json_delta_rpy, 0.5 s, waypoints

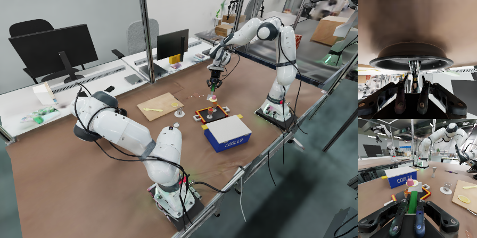R 377 -219 149, -55 75 -37, 81 59 0, 20. L 756 462 61, 58 -71 -40, 78 63 2, 42. Camera -352 753 964, 55 -46 -70, -64 -77 0

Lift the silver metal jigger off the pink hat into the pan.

{"right": {"position": {"x": 0.0, "y": -0.1, "z": 0.1}, "rotation": {"roll": -0.4, "pitch": 0.0, "yaw": -0.7}, "grip": 0.00}, "left": {"position": {"x": -11.0, "y": 9.5, "z": 1.8}, "rotation": {"roll": -0.3, "pitch": 0.0, "yaw": -0.3}, "grip": 0.73}}
